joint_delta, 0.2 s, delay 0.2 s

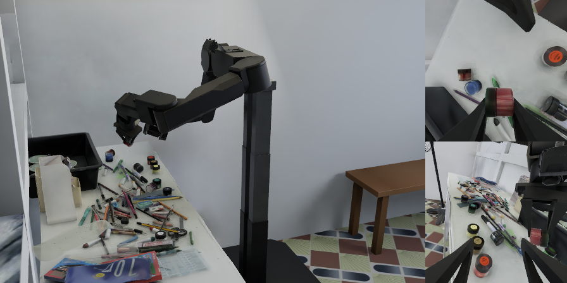R joints 2 34 17 -109 -12 40 -7, 440 -93 117, 43 90 -3, 86 -40 31, 59. L joints 74 -13 -84 77 14 -63 -12, 551 -68 111, -3 -48 -88, -60 71 -37, 29. Torso joints 20. Base. Camera 830 1854 806, -30 -89 -34, -95 32 0

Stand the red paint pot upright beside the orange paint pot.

R367459560627482598408501 L490387512625298598728489 B500500500
